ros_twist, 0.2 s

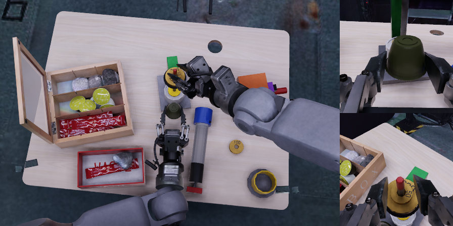R 576 18 205, 51 63 -58, 78 -62 0, 35. L 507 15 71, 98 6 -20, 6 -100 0, 47. Camera 169 -5 1165, 29 3 -96, 9 -100 0

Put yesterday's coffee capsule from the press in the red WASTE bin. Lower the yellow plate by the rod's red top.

right_twist: {linear: {x: -0.021, y: -0.025, z: 0.026}, angular: {x: 0.00, y: 0.00, z: 0.00}}
right_gripper: {position: 0.036}
left_twist: {linear: {x: -0.045, y: 0.028, z: 0.011}, angular: {x: 0.00, y: 0.15, z: -0.01}}
left_gripper: {position: 0.003}
